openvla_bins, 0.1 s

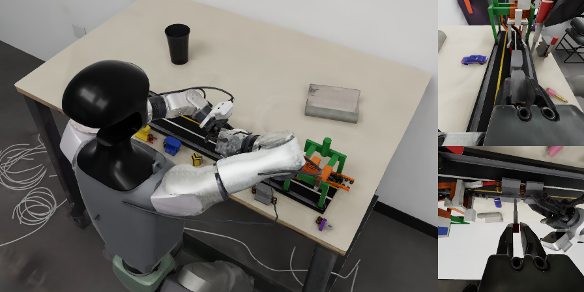R 75 -16 1111, 29 -7 96, -92 -30 26, 10. L 50 -7 1197, 74 67 5, -52 62 -59, 22. Camera 923, 0 -68 -73

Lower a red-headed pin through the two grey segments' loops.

126 126 132 128 129 128 0 128 128 128 128 128 128 0
